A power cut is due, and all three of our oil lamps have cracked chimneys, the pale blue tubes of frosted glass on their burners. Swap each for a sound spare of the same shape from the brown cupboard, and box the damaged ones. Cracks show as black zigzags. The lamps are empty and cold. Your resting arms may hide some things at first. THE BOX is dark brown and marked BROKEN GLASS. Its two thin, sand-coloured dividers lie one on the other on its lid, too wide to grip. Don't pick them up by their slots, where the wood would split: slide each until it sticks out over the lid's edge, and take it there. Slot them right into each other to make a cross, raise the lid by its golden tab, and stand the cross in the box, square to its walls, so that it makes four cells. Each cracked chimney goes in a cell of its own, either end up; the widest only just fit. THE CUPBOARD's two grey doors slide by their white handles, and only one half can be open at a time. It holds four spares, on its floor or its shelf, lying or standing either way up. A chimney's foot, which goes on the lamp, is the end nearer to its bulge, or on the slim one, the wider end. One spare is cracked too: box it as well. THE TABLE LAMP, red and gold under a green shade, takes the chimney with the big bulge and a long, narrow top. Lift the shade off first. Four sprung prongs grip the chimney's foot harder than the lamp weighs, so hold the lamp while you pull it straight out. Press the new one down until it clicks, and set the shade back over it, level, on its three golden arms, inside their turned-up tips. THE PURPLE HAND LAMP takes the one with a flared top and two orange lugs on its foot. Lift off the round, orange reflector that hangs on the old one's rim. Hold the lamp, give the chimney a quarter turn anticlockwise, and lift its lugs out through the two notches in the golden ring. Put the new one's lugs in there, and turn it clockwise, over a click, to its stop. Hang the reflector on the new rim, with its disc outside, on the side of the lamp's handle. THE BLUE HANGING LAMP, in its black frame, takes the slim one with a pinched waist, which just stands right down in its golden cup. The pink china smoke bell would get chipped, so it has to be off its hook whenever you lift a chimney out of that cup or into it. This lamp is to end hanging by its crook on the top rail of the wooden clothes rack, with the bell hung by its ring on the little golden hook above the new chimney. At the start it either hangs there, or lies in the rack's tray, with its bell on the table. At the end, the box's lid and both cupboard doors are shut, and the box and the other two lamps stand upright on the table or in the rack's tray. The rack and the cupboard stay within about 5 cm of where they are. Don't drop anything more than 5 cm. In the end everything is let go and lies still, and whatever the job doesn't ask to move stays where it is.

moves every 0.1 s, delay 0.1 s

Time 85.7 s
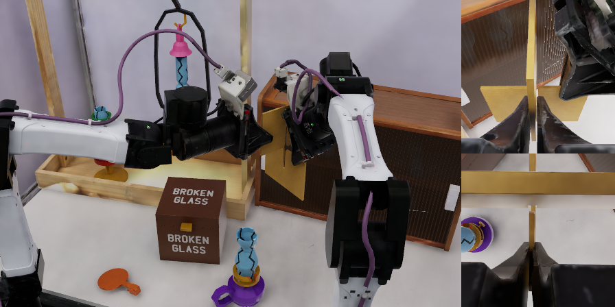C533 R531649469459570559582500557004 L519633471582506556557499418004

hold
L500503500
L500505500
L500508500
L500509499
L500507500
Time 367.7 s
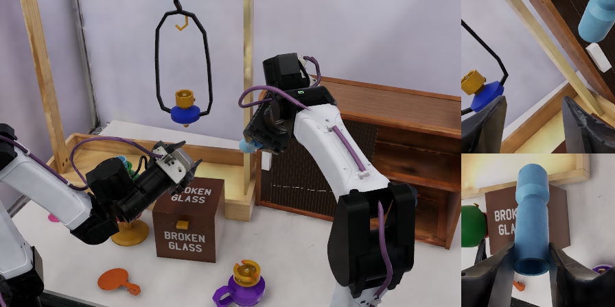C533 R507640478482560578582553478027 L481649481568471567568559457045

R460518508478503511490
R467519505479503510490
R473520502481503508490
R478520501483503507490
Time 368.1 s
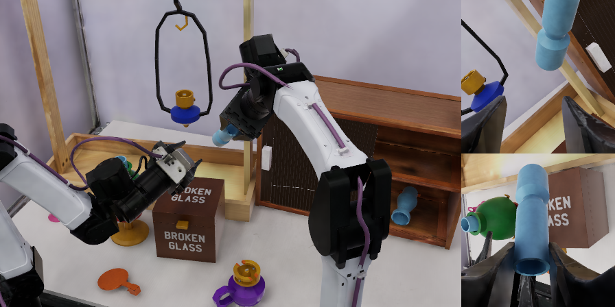C533 R497638481476565572575560471027 L481649481568471567568559457045

R481520501484503506490
R484521501485503505490
R485521502487502503490
R486522501487502502490
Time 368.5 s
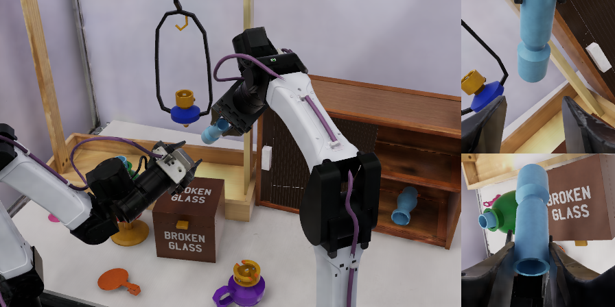C533 R493637483473567569570563467027 L481649481568471567568559457045

R487521501488501502490
R487521502488502502490
R488522501488501502490
R491523500489501500490
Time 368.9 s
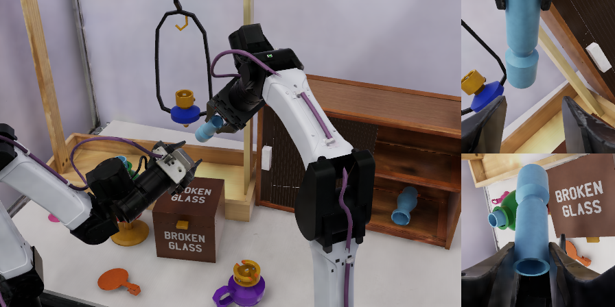C533 R491636484471568568567565464027 L481649481568471567568559457045

R493524499490501499490
R494524498491500498490
R495523498491500498490
R495524499491500498490
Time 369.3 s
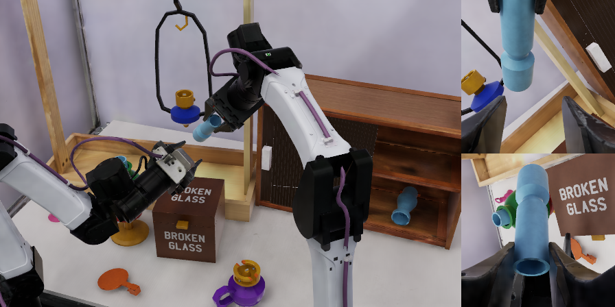C533 R490636484470568567566565463027 L481649481568471567568559457045

R495523499491500498490
R496521499492500498490
R497515498495500498490
R500505498
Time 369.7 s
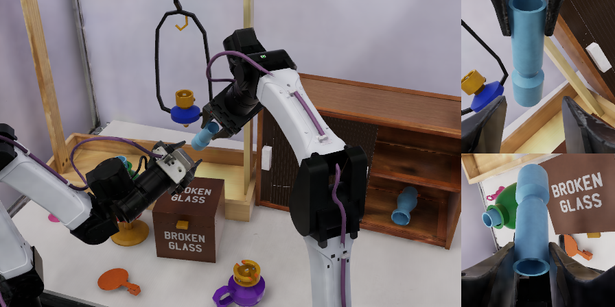C533 R489642484471574561567561458027 L481649481568471567568559457045

R501499498
R502498499
R502498500
R502498500
R502498500
R502498500
R502498500
R502498500
R501498500
R502498500
R501499500
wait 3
L503499503
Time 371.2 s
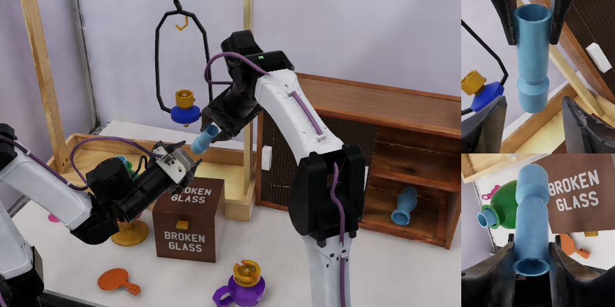C533 R489642484472574561567561458027 L481649481568471567568559457045

L506497507499500501500
L510496510
L512499514498500503500
L514505515497500505500
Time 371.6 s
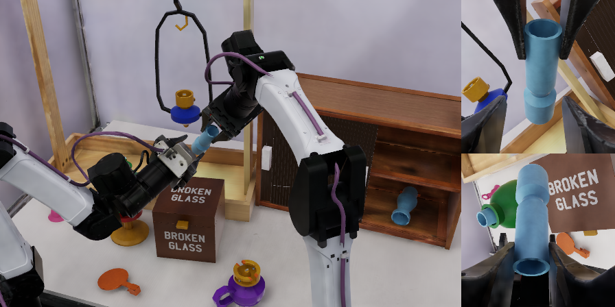C533 R489642483472574561567561458027 L482645483567468567570558458045

L515510515496500506500
L513513510496500506500
L512513509496501505500
L510512508497501504500
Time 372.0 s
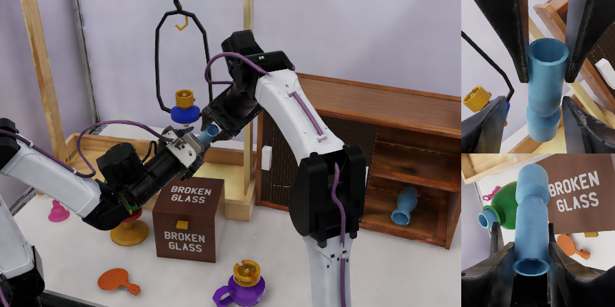C533 R489642484472573562567561458027 L486644487567471568568560458045

L510510509497500503500
L508510508497500502500
L509510507497500502500
L508509508497501502500
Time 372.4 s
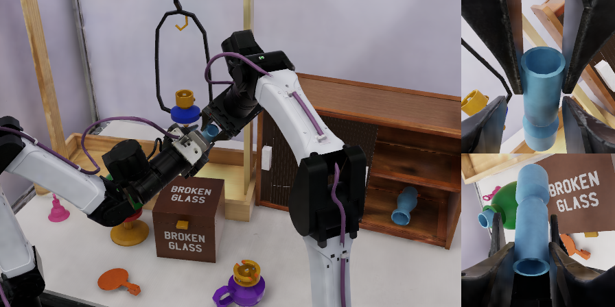C533 R489642484472573562567561458027 L487644488568471568568560458045

L508509508497501502500
L506510507497501502500
L505511505497500502500
L505512503497500502500
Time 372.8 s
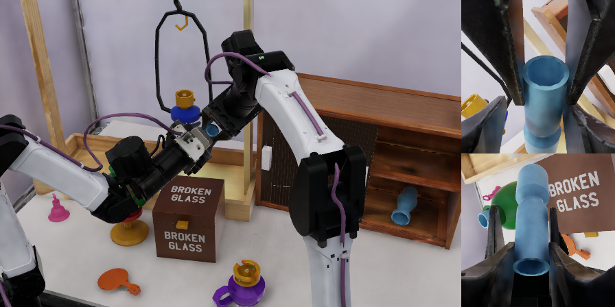C533 R489642484472573562567561458027 L489643490568472568568560458045

L504511503497500502500
L503511503
L503511502
L502510502498500501464
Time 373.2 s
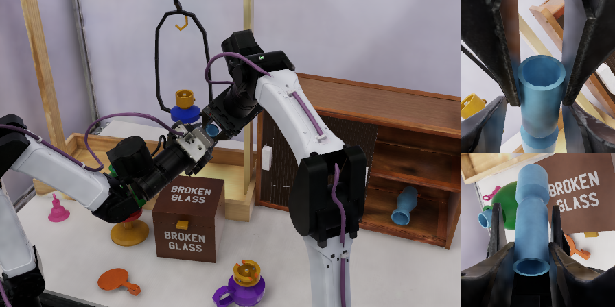C533 R489642484472573562567561458027 L489644490568473568567560457045

L502507502499500501464
L500503501499500500474
L499501501500500500481
L499501501500500500481
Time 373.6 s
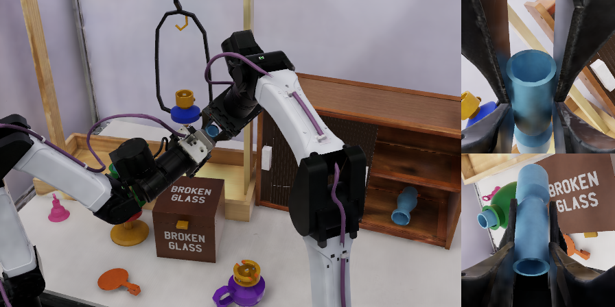C533 R489642484472573562567561458027 L490645490568474568567560456028

L499501501500500500481
hold
hold
hold
hold
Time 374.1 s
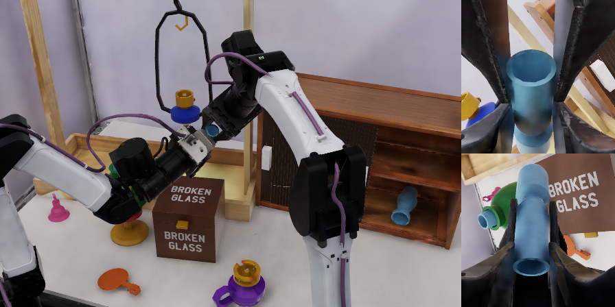C533 R489642484472573562567561458027 L490645490569474568567560456028

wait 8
R500500499499500500526
R500500499499500500526
R501500499499500500522
R502500500 L501499497
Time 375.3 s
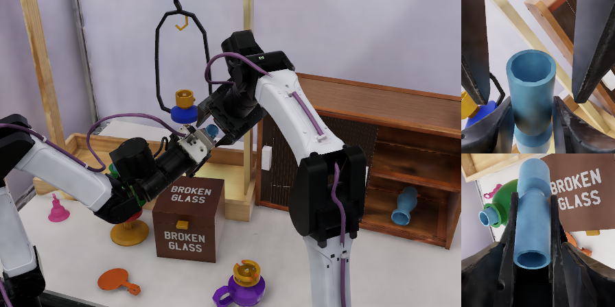C533 R488642484470573561567562458052 L489646491568474569567560456028

R502500501 L501499497
R502499501 L501499497
R504495498 L501498497
R506492495 L500498498
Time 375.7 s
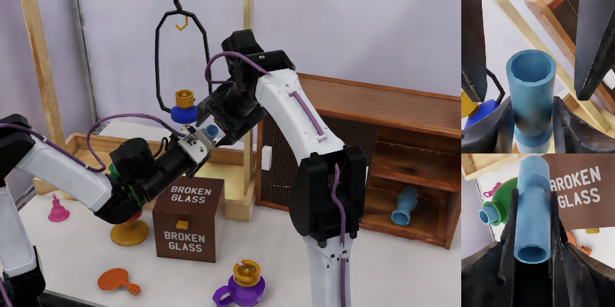C533 R489641483470573561567562458052 L489646491568475569567560456028

R509487489 L500497499
R512480485 L500497499
R514475481 L500497499
R515473477 L500497499
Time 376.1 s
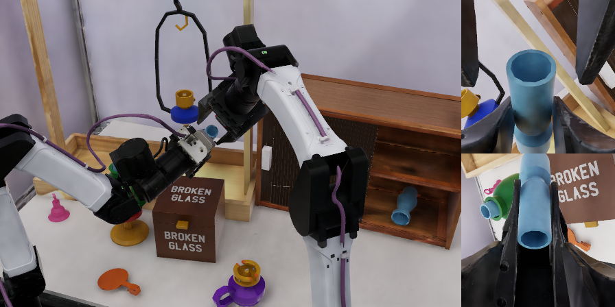C533 R490636480470574561567561458052 L489646491568475569567560456028

R526483475502499496510 L500498499
R537493474504498494510 L500498499
R534499480504498494508 L500498499
R537506486506499493500 L500498499
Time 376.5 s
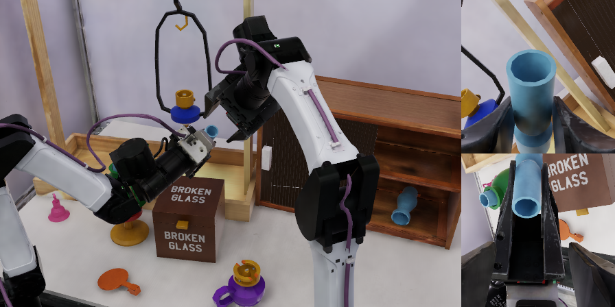C533 R499632471473573562569560459062 L489646491568474569567560456028

R534510495509498492500 L500498499
R536519498508498491500
R541519503510500490500 L495495507496500498490
R540517508513500490500 L490490516493499496490
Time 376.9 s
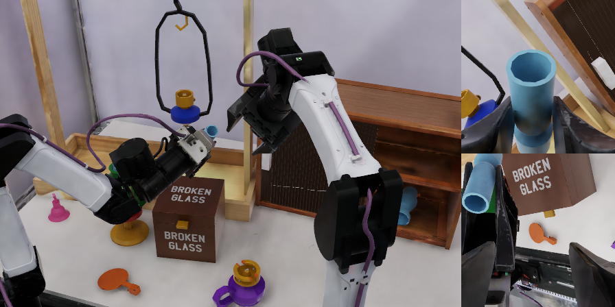C533 R510638468479573565573556462062 L489646491568475569567560456028

R541519510513501490500 L485486523490499494490
R541522514513502489500 L482482530487499492490
R541522518514503489500 L484479532485500491490
R541524519514504488500 L486480531483501490490
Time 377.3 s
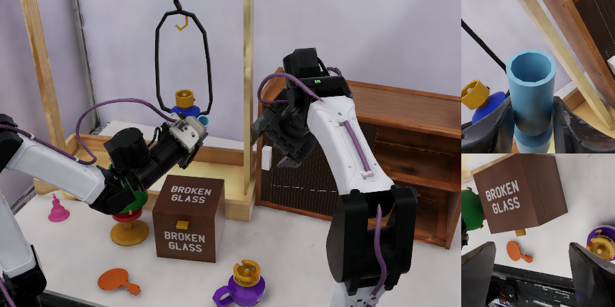C533 R522646468486569571577553464062 L482641500563476574573550454028

R530516517512503491500 L493487521486503493490
R530515518512504490500 L493490521485503494490
R532515520513504490500 L492491522484504494490
R539523520512506489500 L488487528482503492490
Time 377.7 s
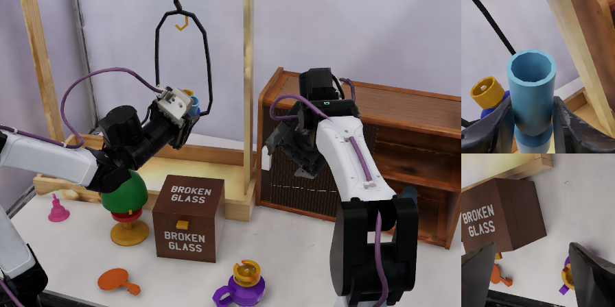C533 R528651471492565576579550465062 L479639506562481576576541449028

R532518516510506491500 L489486521486502493490
R532516517510505490500 L490486519486502492490
R533516517512505489500 L490487520485503492490
R540523516512507488500 L486484526483503491490
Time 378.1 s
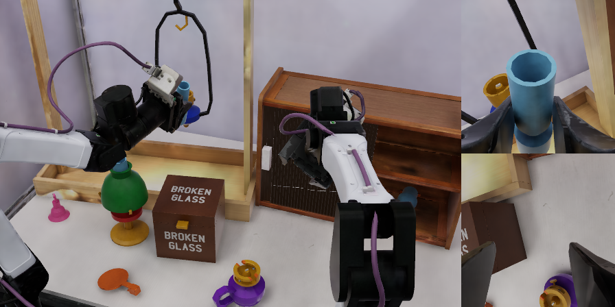C533 R538660474501560580581546464062 L474634515559486579579527446028

R533517513510506490500 L487486522487501493490
R532516514510505489500 L490490520486502493490
R534515515511505488500 L493495519485503494490
R540523514511506487500 L491493524483503493490
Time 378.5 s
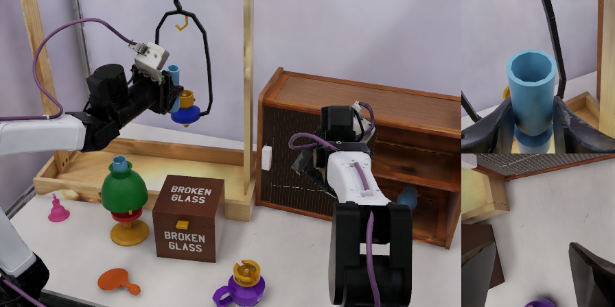C533 R545666477508556583583542463062 L470629521558489581581517444028

R533519510509506489500 L491494521486502495490
R533516510509505488500 L494499517487502495490
R535517511510505487500 L497503513487503496490
R541526509510506485500 L496501516487502496490
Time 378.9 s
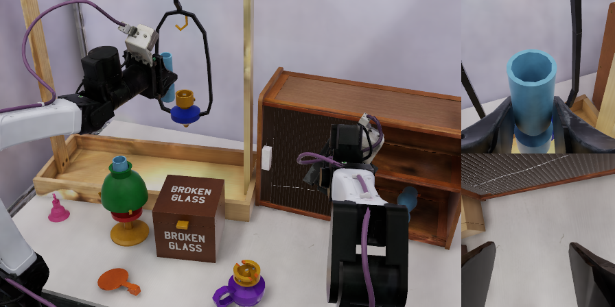C533 R554673478516550585585537462062 L467626527557494582582508444028

R534523507507505488500 L496499514490501497490
R534523507507504487500 L498499512493501497490
R536520507508504485500 L502501510494502498490
R542526504508504483500 L504502511494502498490
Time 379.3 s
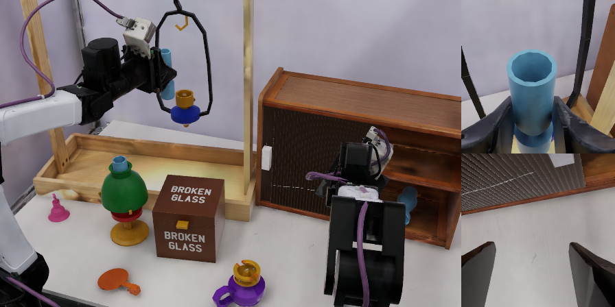C533 R563680479524543587587531460062 L466626530557497582582503443028

R533523502506504487500 L502500511495501499490
R534518503507503486500 L502499510497500499490
R536513504508503484500 L504498510
R543519502509504482500 L505498512
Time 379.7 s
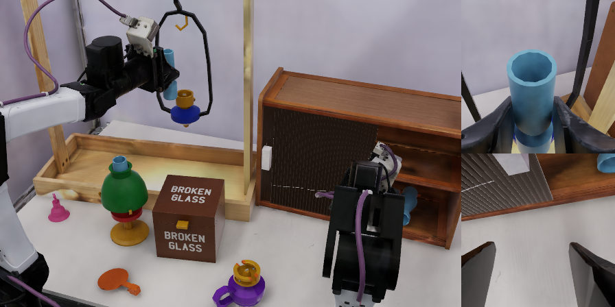C533 R572688479532537587588522458062 L467626532557499582582501443028

R533517500506503486500 L504497511
R533513501507502486500 L505496511
R535506504509501485500 L505495511
R539507503509502485500 L506494512
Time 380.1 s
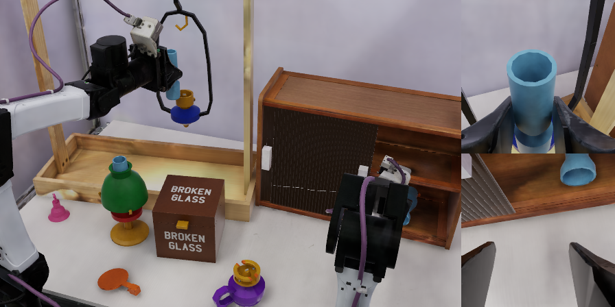C533 R585695480540529587589512455062 L469627535557500582582501443028

R538514500507502486500 L506496514
R533511501507501487500 L507496515
R523503502508500489500 L505495513
R516504503507500491500 L506495514
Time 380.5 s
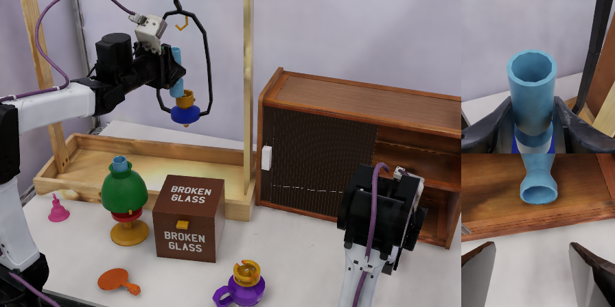C533 R594701480545525586588506453062 L470627538557500582582501443028

R510504505507499493500 L506495514
R507503504506499494500 L505495512
R507506503505500496500 L505496511
R507503503506500496500 L504496510
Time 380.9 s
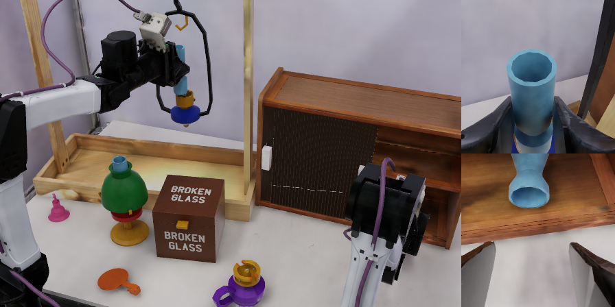C533 R596705482544521587588505454062 L472628540557500582582501443028

R507503504506501496500 L504494510
R507503503505501496500 L504494509
R507501503505501496500 L502495507
R507498504506500496500 L501495505
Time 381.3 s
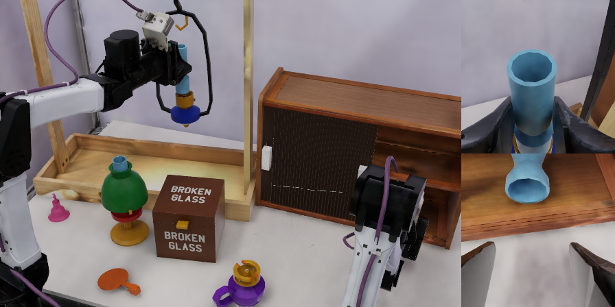C533 R596708482545519587589505454062 L473628542557500582582501443028

R507499505506500496500 L501495504
R506500504505500496500 L501495504
R506498503505501496500 L500495504
R505495502504501496500 L500496504
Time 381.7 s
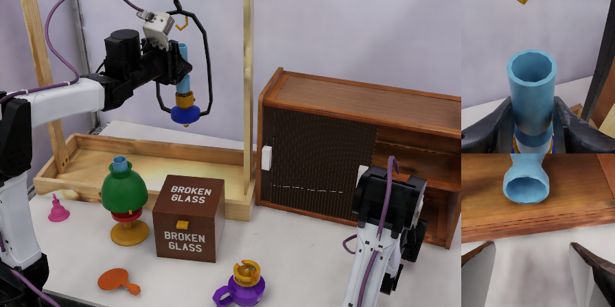C533 R597710483545517588589505454062 L473626543557499582582501443028

R505493501504500496500 L499499502
R504493501504500497500 L499502502
R504494501503500497500 L500504501
R504495500503500497500 L500503501
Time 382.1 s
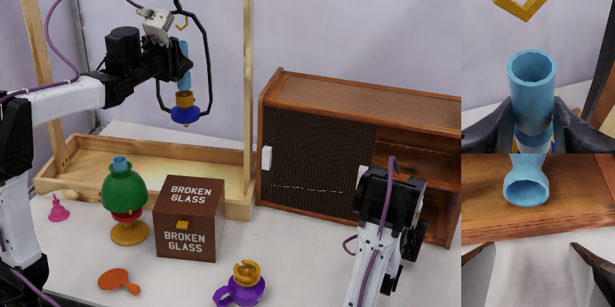C533 R597709484545515588589505454062 L474626543557499582582500443028

R504497499
R503498499
L500498499
L500498499
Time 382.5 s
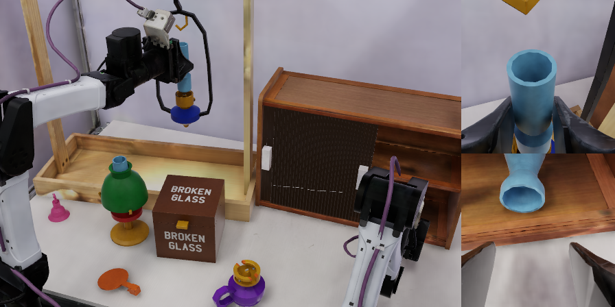C533 R598708484546512588589504454062 L474627543557500582582499443028

L500498500
R499502500 L499498500
R499503499 L499498500
R500503499
R499502499
R499502499
hold
R500502499
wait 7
L499501501
R499502500 L497503503
L498503503
L497505504499500500490
L497507504
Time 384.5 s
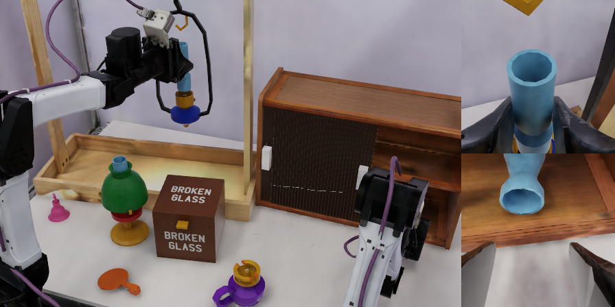C533 R598708484545512588589503454062 L473627543557500582582499443028

L498507504
L499507503
L501507502
L501507502
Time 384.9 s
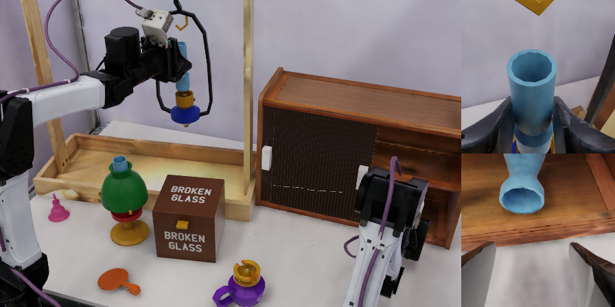C533 R598708484545512588589503454062 L473627544557500582582499443028

L501507502
L501507502
L501507502
L501507502
L500507502
L500507501
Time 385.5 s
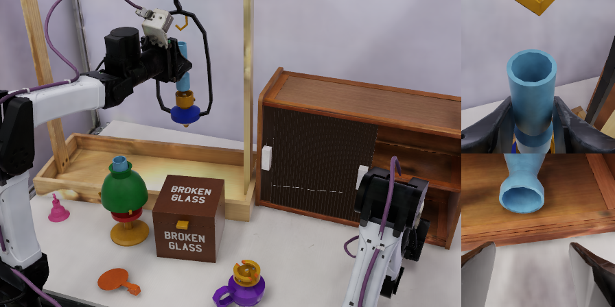C533 R598708484545512588589503454062 L473627544557500582582499443028

L500505500
L500504500
L500503500
hold
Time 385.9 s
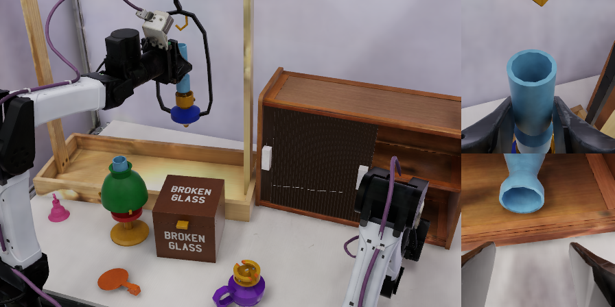C533 R598708484545512588589503454062 L473628544557500582582499443028

hold
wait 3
L501500498
L502499495501501499490
L502499495
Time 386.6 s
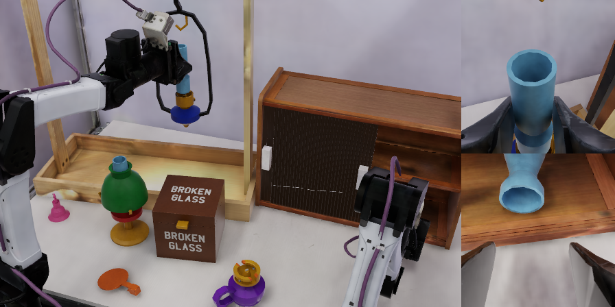C533 R598708484545512588589503454062 L473630544557501582582499443028

L502498496
L502493496
L501491496
L501492496
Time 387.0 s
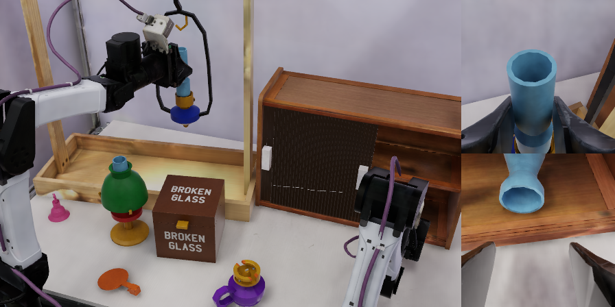C533 R598708484545512588589503454062 L473630544557501582582499443028

L501493496
L501493497
L500493497
L499494498
L499494498
L499494498
L499494498
L499494498
L499495498
L500496499
hold
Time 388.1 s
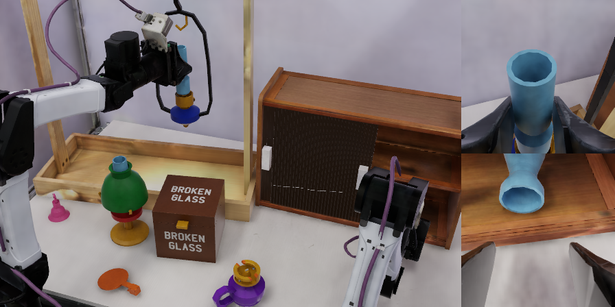C533 R598708484545512588589503454062 L473628544557499582582499443028

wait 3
L501502500
L502504500
L502507500
L502509500
L501513500
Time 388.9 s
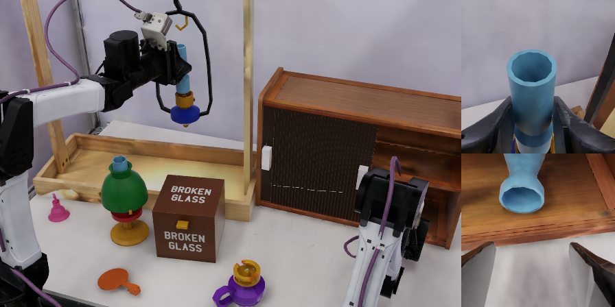C533 R598708484545512588589503454062 L473628544557499582582499443028

L501516500
L501514500
L501513500
L501513500
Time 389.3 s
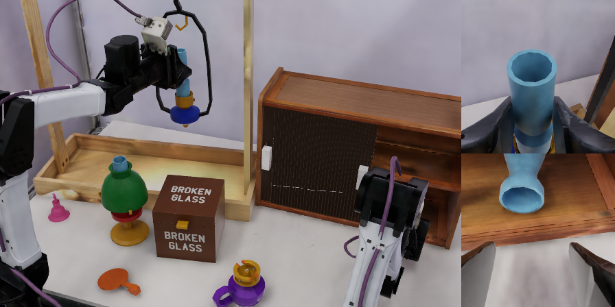C533 R598708484545512588589503454062 L473631544557499582582499443028

L502513500
L501515500
L501514500
L501514500
